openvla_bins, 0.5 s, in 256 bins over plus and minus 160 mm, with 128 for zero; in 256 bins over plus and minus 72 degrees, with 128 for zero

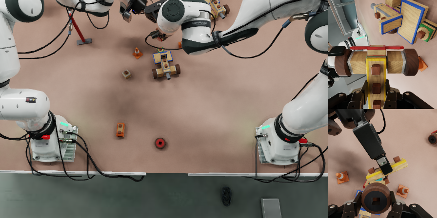R 3 -346 1086, -8 -14 99, 90 -44 1, 52. L -4 -406 1139, 80 57 20, -11 -19 98, 31. Camera 1123, 0 -31 -95

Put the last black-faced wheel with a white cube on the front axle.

130 128 131 128 128 128 188 132 129 120 127 129 128 0
